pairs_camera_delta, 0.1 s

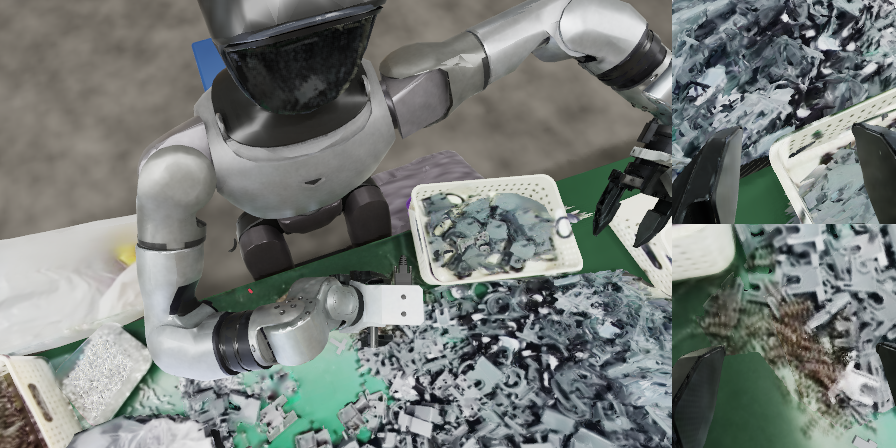R 77 128 560, 56 22 80, -1 97 -26, 68. L 382 14 508, -27 90 35, -95 -31 7, 49. Camera 668, 0 -27 -96

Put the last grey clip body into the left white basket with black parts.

R: position x=-20 y=+23 z=-6 rotation rx=-0.2 ry=+2.9 rz=+6.7 grip=+1 | L: position x=+0 y=+0 z=+0 rotation rx=+0.0 ry=+0.1 rz=+0.1 grip=+1
